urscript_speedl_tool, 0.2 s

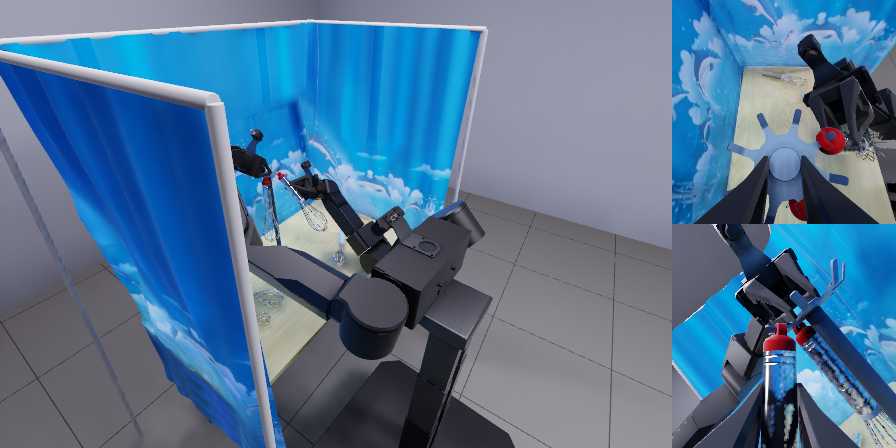R -155 516 985, -74 -40 -55, -65 66 39, 25. L -233 466 991, 46 62 63, 81 0 -59, 25. Base. Camera 871, 0 56 83, 100 0 0

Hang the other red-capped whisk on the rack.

speedl(in_tool([-0.009, 0.013, 0.004, 0.15, 0.02, -0.14]), a=5) # right
rq_move(255) # right
speedl(in_tool([0.002, -0.008, -0.004, -0.01, 0.03, 0.00]), a=5) # left
rq_move(205) # left
set_base([0.000, 0.000, 0.00])
